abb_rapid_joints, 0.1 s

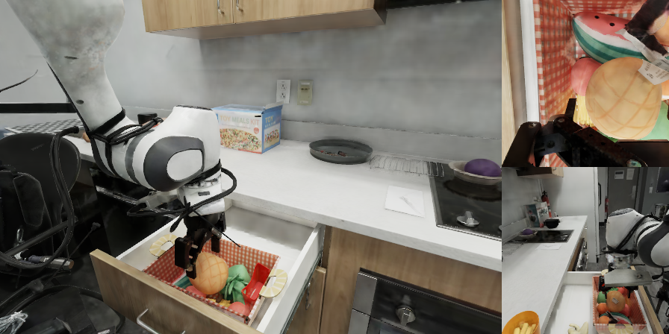R joints -4 8 13 -151 -4 157 82, 417 71 140, -3 0 -100, 93 36 -2, 89. Camera 173 -346 551, 64 68 -36, 73 -69 -1
MoveAbsJ [-4.2,8.3,12.8,-150.8,-4.4,157.1,82.0], vmax, fine, tool0;
g_MoveTo 89.0;

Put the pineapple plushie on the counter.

MoveAbsJ [-3.3,11.8,11.0,-150.4,-8.7,161.5,84.7], vmax, fine, tool0;
